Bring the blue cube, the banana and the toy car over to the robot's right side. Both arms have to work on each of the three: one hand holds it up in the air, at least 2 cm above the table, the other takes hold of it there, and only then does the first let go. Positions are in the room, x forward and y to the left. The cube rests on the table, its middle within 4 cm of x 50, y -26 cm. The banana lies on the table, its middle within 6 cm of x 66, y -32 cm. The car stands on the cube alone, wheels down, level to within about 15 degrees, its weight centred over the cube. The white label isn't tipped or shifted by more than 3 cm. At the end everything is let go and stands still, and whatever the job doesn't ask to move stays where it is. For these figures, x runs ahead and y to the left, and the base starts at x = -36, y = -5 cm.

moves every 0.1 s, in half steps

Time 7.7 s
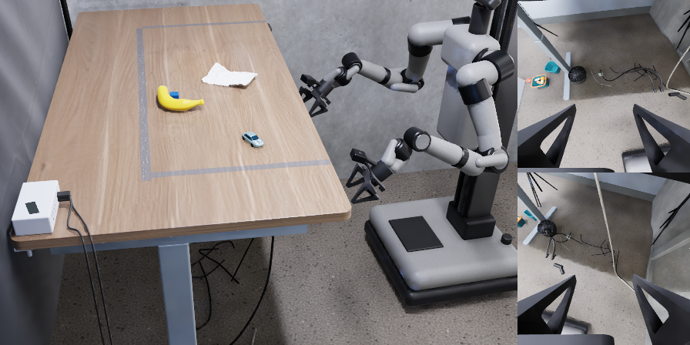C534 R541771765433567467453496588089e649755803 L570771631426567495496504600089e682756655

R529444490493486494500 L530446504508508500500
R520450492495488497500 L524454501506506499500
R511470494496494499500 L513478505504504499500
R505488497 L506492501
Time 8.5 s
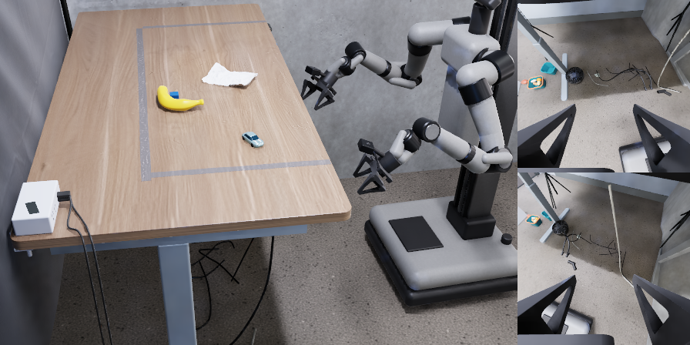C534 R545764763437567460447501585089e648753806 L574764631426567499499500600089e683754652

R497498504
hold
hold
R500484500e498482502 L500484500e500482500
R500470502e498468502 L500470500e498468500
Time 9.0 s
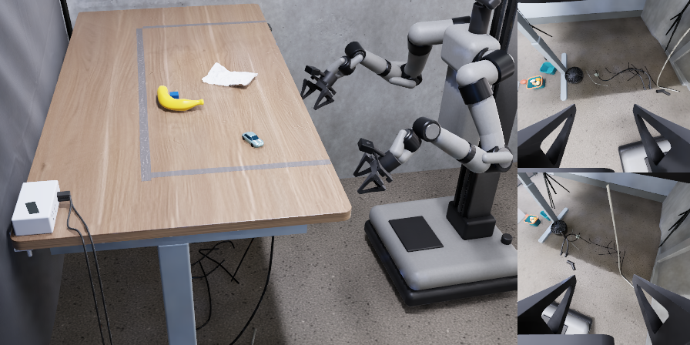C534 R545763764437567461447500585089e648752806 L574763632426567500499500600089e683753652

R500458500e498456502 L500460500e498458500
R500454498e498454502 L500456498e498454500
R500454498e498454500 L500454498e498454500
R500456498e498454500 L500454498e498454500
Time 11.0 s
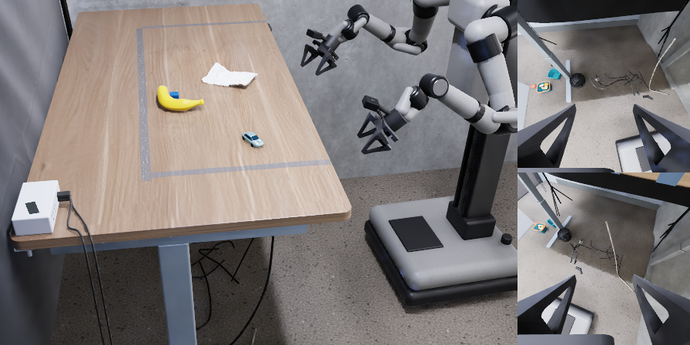C534 R545728764437567461447501585089e648717807 L574729632426567500500500600089e683719652

R500454498e498452500 L501454496e498454500
R500454498e498452500 L499454496e498454500
R500454498e498454500 L499454496e498454500
R500454498e498454500 L499454496e498454500
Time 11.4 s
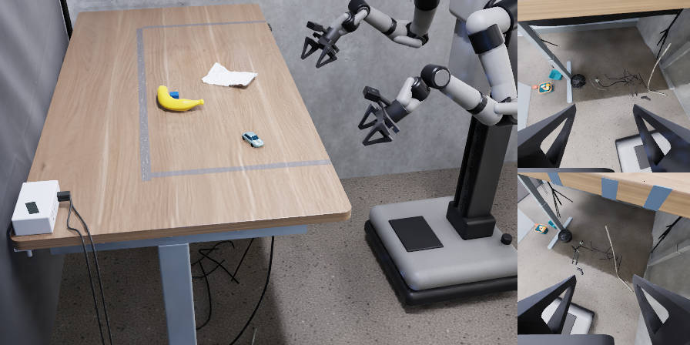C534 R545721764437567461447500585089e648710807 L574722632426567500500500600089e683712652

R502456498e500454500 L499454496e498454500
R502456498e500454500 L499454496e498454500
R500454498e498454500 L498454498e498454500
R500454498e498454500 L498454498e498454500
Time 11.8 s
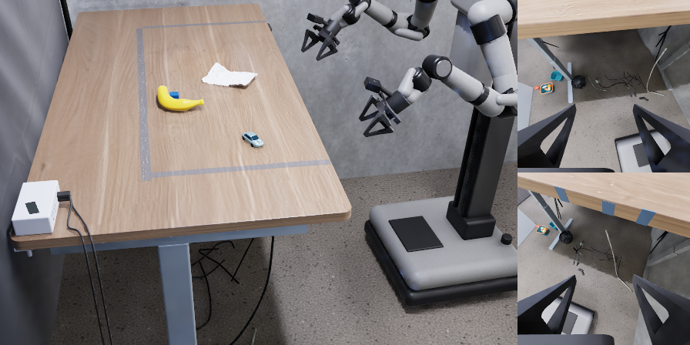C534 R545714764437567461447500585089e648703807 L574715632426567500500500600089e683705652

R502456498e498454500 L501454496e498454500
R502456498e500454500 L501454496e498454500
R500454498e498454500 L499454496e498454500
R500454498e498454500 L499454496e498454500
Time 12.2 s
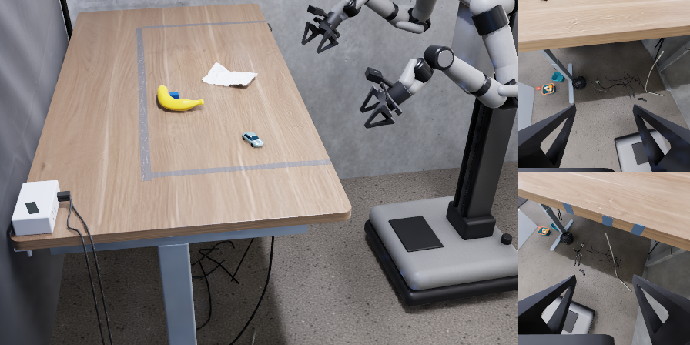C534 R545707764437567461447500585089e648696807 L574708632426567500500500600089e683698652

R500454498e498454500 L500454498e498454500
R500454498e498454500 L500454498e498454500
R502456498e500454500 L499454496e498454500
R502456498e500454500 L499454496e498452500
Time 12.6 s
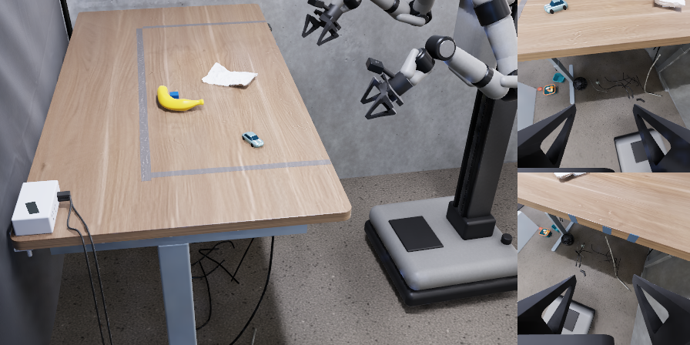C534 R545701764437567461447500585089e648689807 L574701632426567500500500600089e683691652

R500454498e498454500 L499454496e498454500
R500452498e498454500 L498452498e498454500
R498454500e500452498 L501456494e499452504
R502456498e503448496 L497448493e499448504
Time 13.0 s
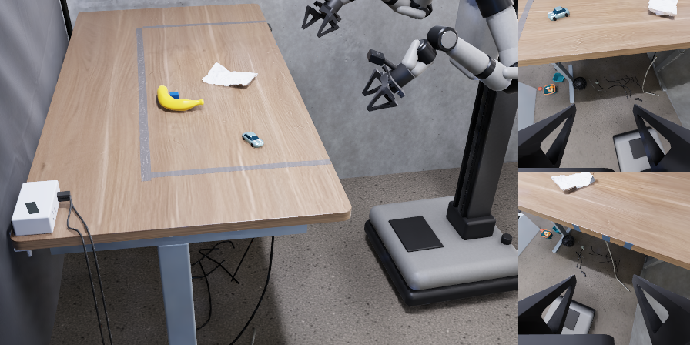C534 R544693764436566461448500585089e648682807 L574694632427568501500499600089e683684652

R502454498e501450496 L499450496e499448504
R503458496e500454498 L497450495e498452502
R503466495e500464498 L499462496e498462502
R504480493e498478498 L498476498e498478500
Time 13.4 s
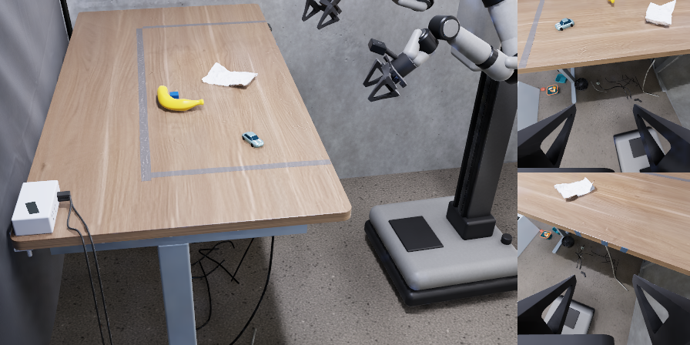C534 R544687765436567461448500585089e648676807 L574688632426568500500500600089e683678652

R503492495e500488498 L498488498e500488502
R503496495e500492498 L498492498e499492504
R503498496e501494496 L498494498e499494504
R502498498e501494496 L497492495e499494504
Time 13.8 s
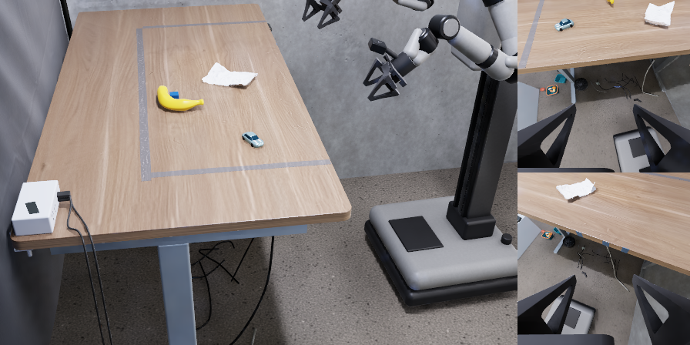C534 R544686764437567461448500585089e648676807 L574688632426568500500499600089e683677652

R500496498 L497492495
R500496498 L498494498
L500496498
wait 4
B505499500
B510499500
B515498500
B518498500
B519497500
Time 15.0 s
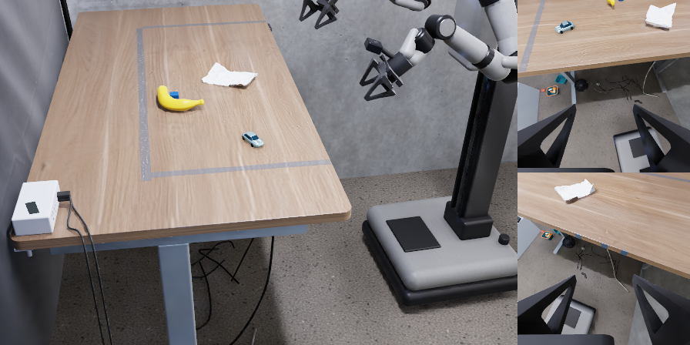C534 R541686764437567461448500585089e645676807 L571687631426568500500500600089e680677651

B519497500
B519497500
B519497500
B519497500
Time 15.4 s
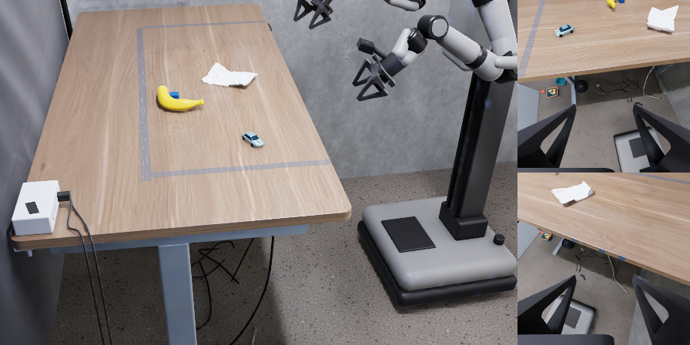C534 R536687763437567461447500585089e640676806 L566687631426568500500500600089e675677651

B519497500
B519497500
B519497500
B519497500
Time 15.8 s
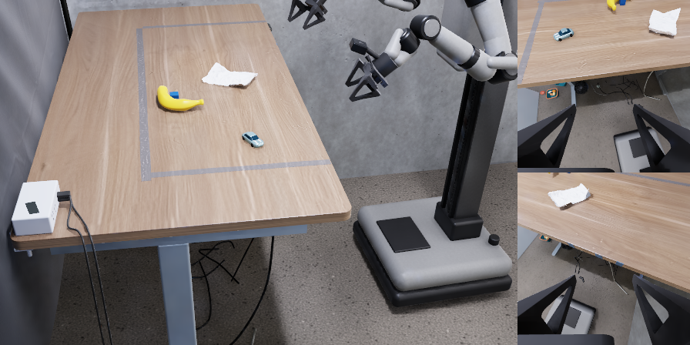C534 R531687763437567461447500585089e635676806 L561687631426568500500500600089e670677651

B519497500
B519497500
B519497500
B519497500
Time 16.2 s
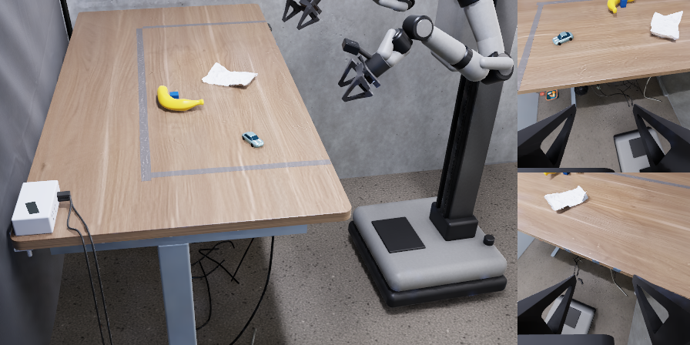C534 R526687763437567461447500585089e630676805 L556687630426568500500500600089e665677650

B519497500
B519497500
B519497500
B519497500
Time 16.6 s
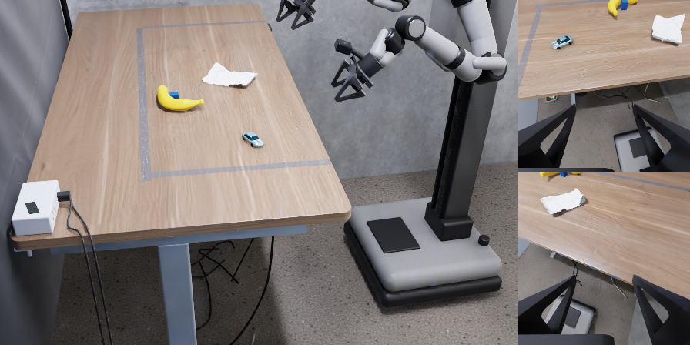C534 R521687762437567461447500585089e625676805 L551687630426568500500500600089e660677650

B519497500
B519497500
B519497500
B519497500
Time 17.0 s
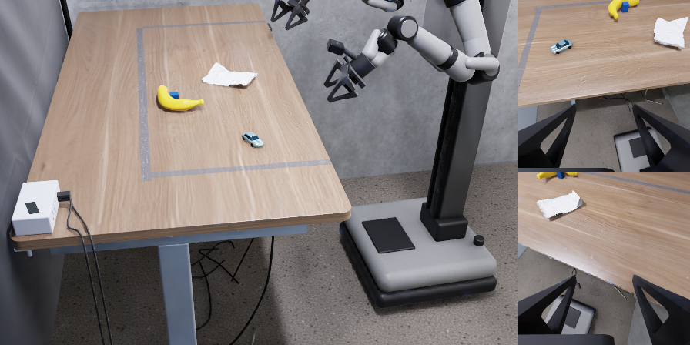C534 R516687762437567461447500585089e620676804 L546687629426568500500500600089e655677649

B519497500
B519497500
B519497500
B519497500
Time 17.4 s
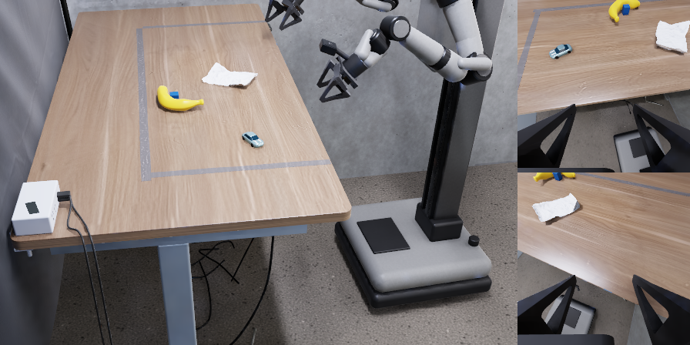C534 R511687761437567461447500585089e615676804 L541687629426568500500500600089e650677649

B519497500
B519497500
B519497500
B519497500
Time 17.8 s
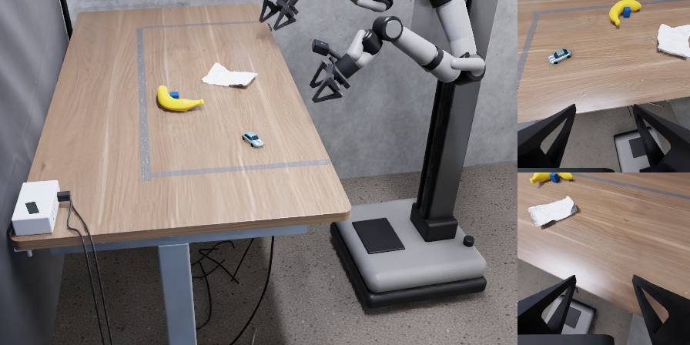C534 R506687761437567461447500585089e610676804 L536687629426568500500500600089e645677649

B519497500
B519497500
B519496500
B519496500
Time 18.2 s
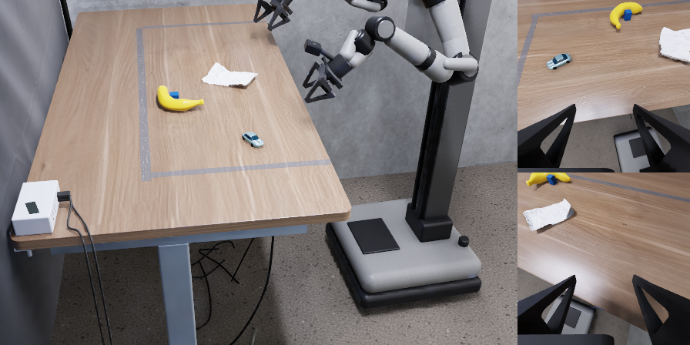C534 R502687761437567461447500585089e605676803 L532687628426568500500500600089e641677648

B519497500
B519497500
B519497500
B519497500
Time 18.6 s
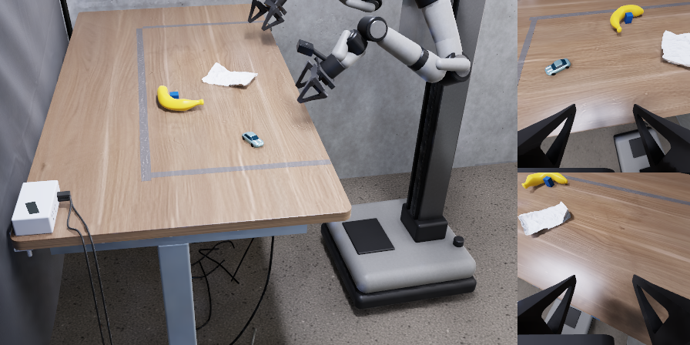C534 R496687760437567461447500585089e600676803 L526687628426568500500500600089e635677648

B519497500
B519497500
B519497500
B519497500
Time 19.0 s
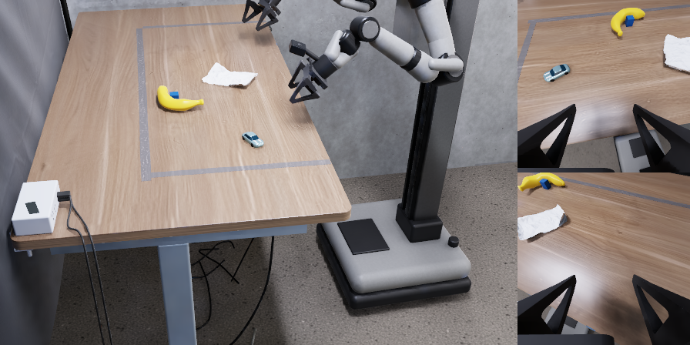C534 R492687760437567461447500585089e595676803 L522687628426568500500500600089e631677648

B519497500
B519497500
B519497500
B519497500
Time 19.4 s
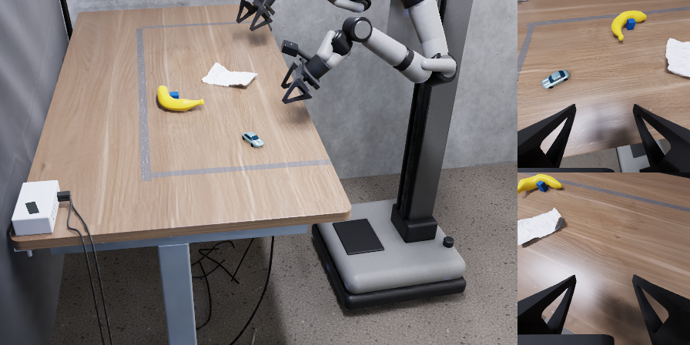C534 R487687760437567461447500585089e590676802 L517687627426568500500500600089e626677647

B519497500
B519497500
B519497500
B519497500
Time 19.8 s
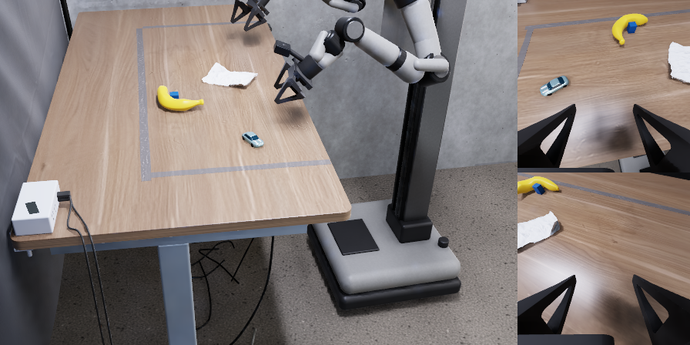C534 R481687759437567461447500585089e585676802 L511687627426568500500500600089e620677647

B519497500
B519497500
B519497500
B519497500
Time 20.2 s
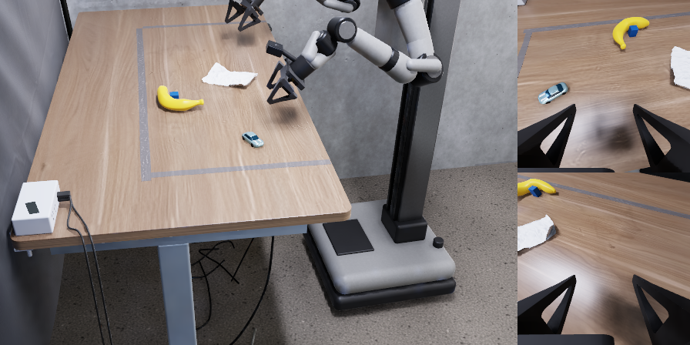C534 R476687759437567461447500585089e580676801 L506687626426568500500500600089e615677646

B519497500
B519497500
B519497500
B519497500
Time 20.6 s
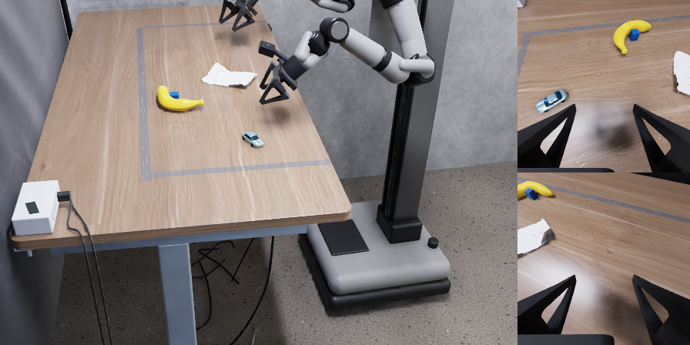C534 R471687758437567461447500585089e575676801 L501687626426568500500500600089e610677646

B519497500
B519497500
B519497500
B519497500
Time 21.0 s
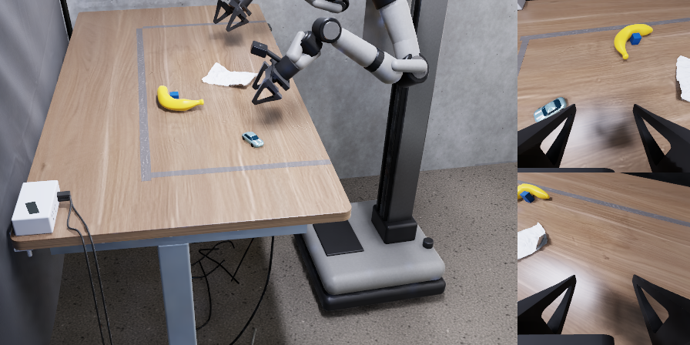C534 R467687758437567461447500585089e570676801 L497687626426568500500500600089e605677646

B519497500
B519497500
B519497500
B519497500
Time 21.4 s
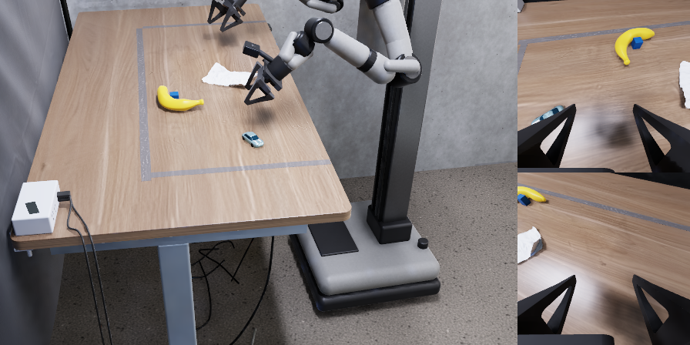C534 R461687757437567461447500585089e565676800 L491687625426568500500500600089e600677645

B518497500
B518497500
B519496500
B519496500
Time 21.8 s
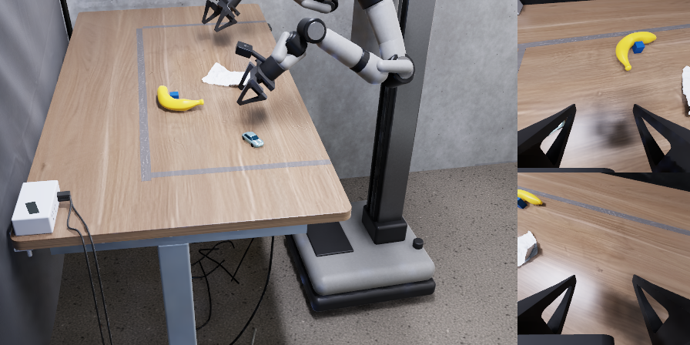C534 R456687757437567461447500585089e560676800 L486687625426568500500500600089e595677645

B519497500
B519497500
B519497500
B519497500
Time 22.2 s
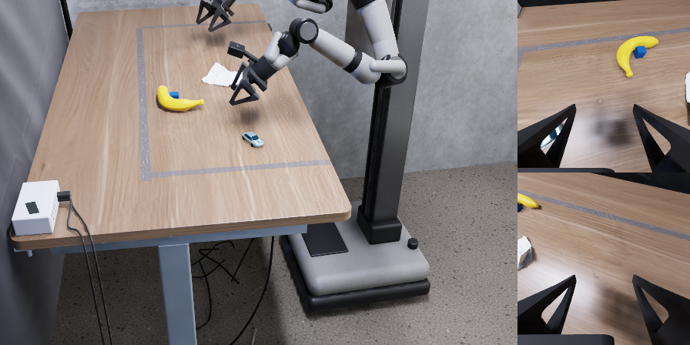C534 R451687757437567461447500585089e555676800 L481687624426568500500500600089e590677644

B519497500
B519497500
B514498500
B509498500
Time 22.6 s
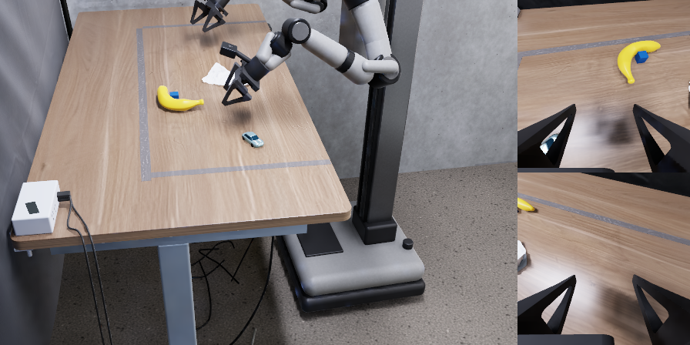C534 R447686756437567461447500585089e550676799 L476687624426568500500500600089e586677644

hold
hold
hold
hold
L475498513501502496470
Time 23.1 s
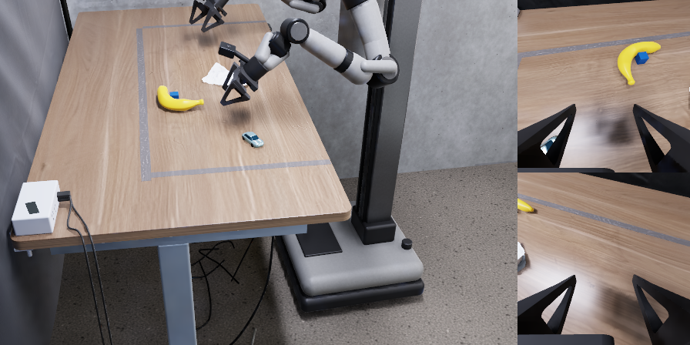C534 R446686756437567461447500585089e549676799 L475687624426568500500500600083e583677644

L450500526502504492470
L420498540500508490482
L407494542498508489500
L405490543498508489500
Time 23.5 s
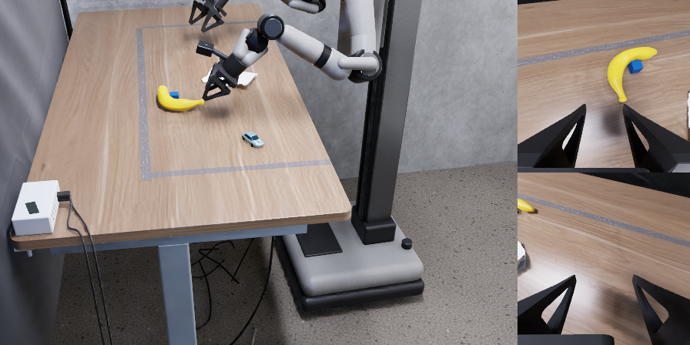C534 R446686756437567460447500585089e549676799 L461689632432573504505499600058e570672642

L412486538500508490500e408444491
L430488530500506492500e428450493
L444488525499506494500
L468490516
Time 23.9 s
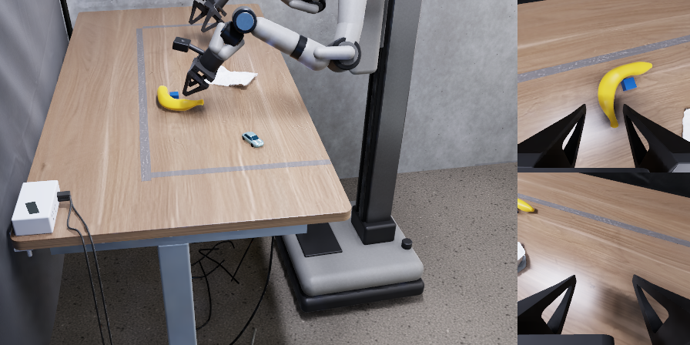C534 R446686756437567460447500585089e549676799 L449688637437578506509499600058e557664641

L486494507
L497498503
hold
hold
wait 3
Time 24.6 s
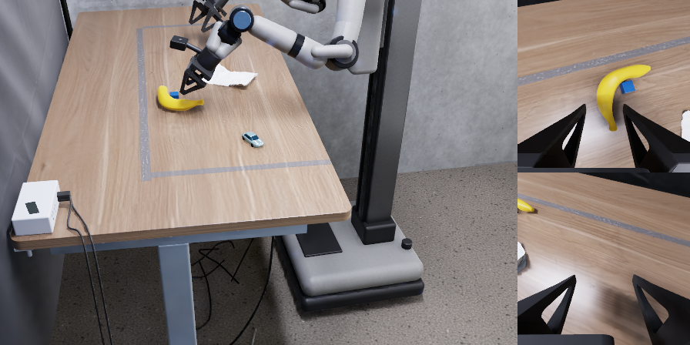C534 R446686756437567460447500585089e549676799 L448688638437578507509499600058e555663641

hold
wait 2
L494516501
L487534503
L489544504
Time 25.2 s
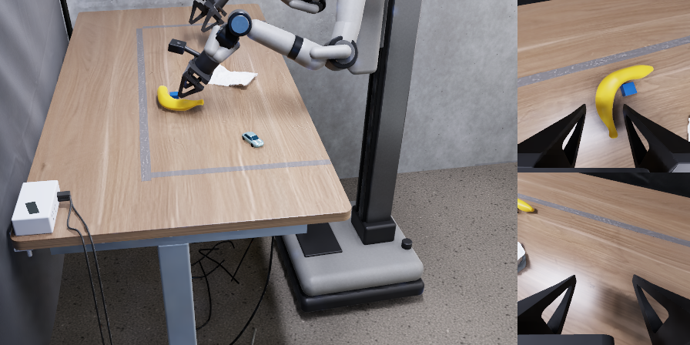C534 R446686756437567460447500585089e549676799 L446692638437577507510500600058e555664642

L489538502500502500500
L492534498
L496536501
L496528501
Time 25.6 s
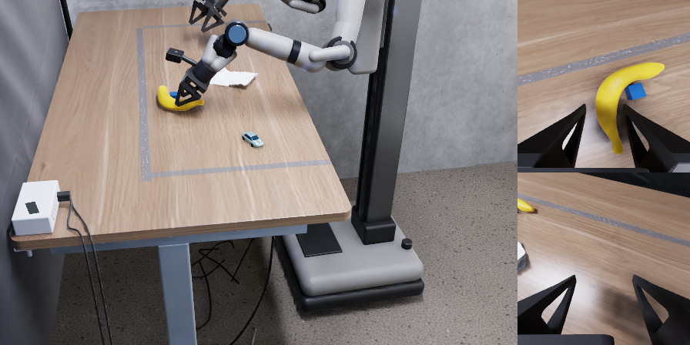C534 R446686756437567460447500585089e549676799 L444698638436577506510501599058e555664643

L495526505
L497520503
L500514502
L500508502
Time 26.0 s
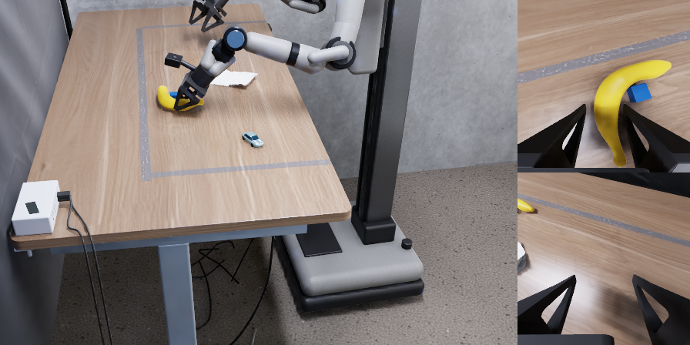C534 R446686756437567460447500585089e549676799 L443701638436577506510501599058e554665643

L502506502
L501504504
L501500504
L501502504
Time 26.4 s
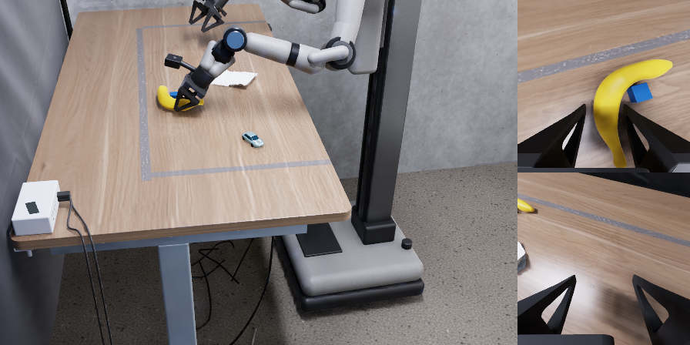C534 R446686756437567460447500585089e549676799 L443701638436577506510501599058e554665644

L502502502
hold
hold
L502498500500500500460
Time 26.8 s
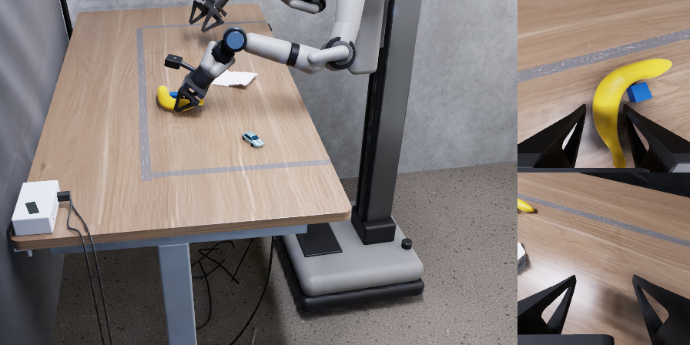C534 R446686756437567460447500585089e549676799 L443702638436577506510500599058e554665644

L502498500500500500460
L502498500500500500460
L500498500500500500464
L502498498500500500464
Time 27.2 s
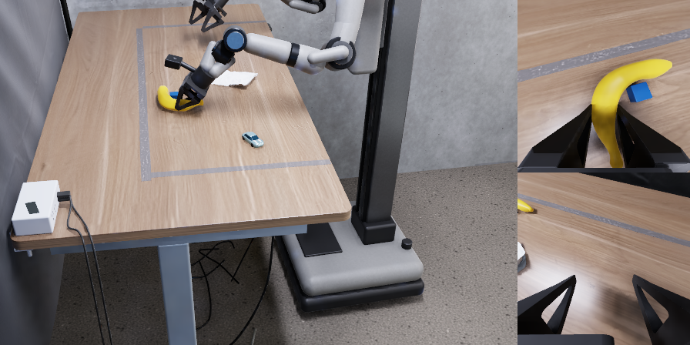C534 R446686756437567460447500585089e549675799 L443702638437577506510500599037e554665644

L500498498500500500464
R502492488500496498470 L496478499
R505488477500492498470 L494458499
R504480464502488500482 L489424496
